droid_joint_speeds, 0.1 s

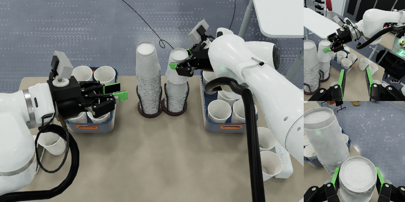R joints 25 10 -4 -106 73 146 -88, 677 -82 291, 47 73 -50, 84 -55 0, 69. L joints -44 -38 12 -140 -72 152 69, 427 85 455, 42 -87 -26, -81 -48 33, 44. Camera 0 -4 1058, 55 1 -83, 0 -100 -2

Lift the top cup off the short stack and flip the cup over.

[0.02, -0.35, -0.01, -0.15, -0.29, -0.06, 0.33, 0.24, 0.00, 0.00, 0.00, 0.00, 0.00, 0.00, 0.00, 0.51]
